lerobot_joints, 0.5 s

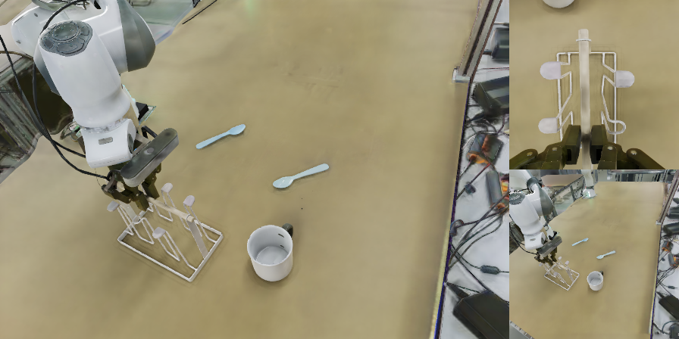R joints -22 2 -14 -132 -3 135 -27, 407 -311 173, -3 -3 -100, -11 -99 3, 11. Camera 860 -600 750, -35 56 -75, 91 41 -12
{"j1.pos": -22.2, "j2.pos": 2.0, "j3.pos": -14.3, "j4.pos": -132.3, "j5.pos": -3.1, "j6.pos": 134.5, "j7.pos": -26.8, "grip.pos": 17}

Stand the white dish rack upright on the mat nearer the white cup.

{"j1.pos": -22.6, "j2.pos": 2.6, "j3.pos": -14.2, "j4.pos": -132.5, "j5.pos": -0.3, "j6.pos": 135.9, "j7.pos": -29.8, "grip.pos": 0}
